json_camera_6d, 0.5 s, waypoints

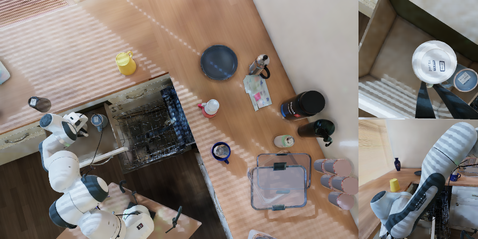R -581 88 1431, 14 24 96, 63 -77 10, 15. Camera 1333, 0 -13 -99
{"arm": {"position": [-0.581, 0.088, 1.431], "rotation": [-0.761, -0.594, 0.260, 0.633, -0.767, 0.101], "gripper": 0.015}}

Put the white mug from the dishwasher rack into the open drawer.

{"arm": {"position": [-0.580, 0.092, 1.477], "rotation": [-0.763, -0.592, 0.258, 0.631, -0.770, 0.099], "gripper": 0.000}}
